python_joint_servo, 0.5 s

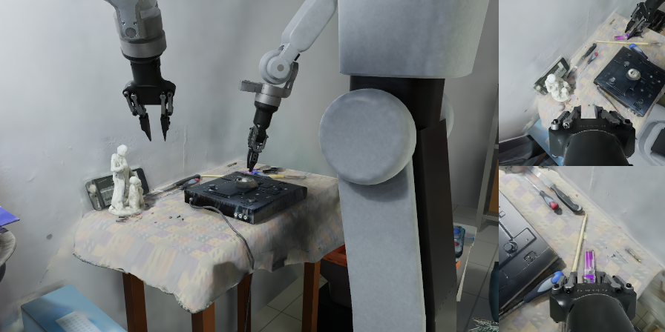R joints 23 56 -114 85 94 -22 0, 476 -206 26, 17 19 -97, 74 -67 0, 38. L joints -56 -37 130 -120 -96 20 -6, 399 182 190, 27 -32 -91, -76 -65 0, 28. Camera -238 682 352, 60 -75 -27, -78 -63 0
right.servo_j([0.403, 0.981, -1.981, 1.490, 1.648, -0.385, -0.007])
right.gripper.move(0.038)
left.servo_j([-0.973, -0.651, 2.277, -2.087, -1.676, 0.348, -0.100])
left.gripper.move(0.028)

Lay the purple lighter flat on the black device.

right.servo_j([0.371, 1.006, -1.975, 1.446, 1.651, -0.379, -0.010])
right.gripper.move(0.010)
